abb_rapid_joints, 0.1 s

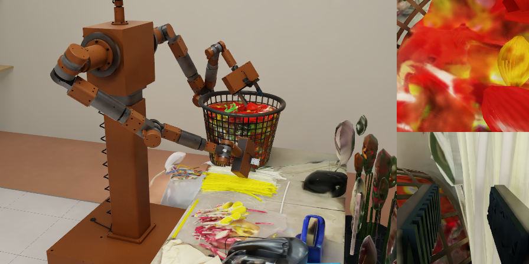R joints 139 -115 -99 -14 46 41 2, 522 213 61, 23 74 -63, -6 -64 -77, 28. L joints -111 -70 118 -142 -13 119 0, 469 388 327, 57 -2 -82, -52 -78 -35, 88. Camera 939 -1680 927, -32 88 -34, 94 34 0
T_ROB_R: MoveAbsJ [138.6,-115.0,-98.6,-13.9,46.1,40.5,1.8], vmax, fine, tool0;
T_ROB_R: g_MoveTo 28.5;
T_ROB_L: MoveAbsJ [-110.9,-69.8,117.5,-141.8,-13.2,118.8,-0.1], vmax, fine, tool0;
T_ROB_L: g_MoveTo 88.0;

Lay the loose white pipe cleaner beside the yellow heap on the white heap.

T_ROB_R: MoveAbsJ [135.9,-113.9,-100.2,-21.4,43.4,43.8,5.7], vmax, fine, tool0;
T_ROB_R: g_MoveTo 44.7;
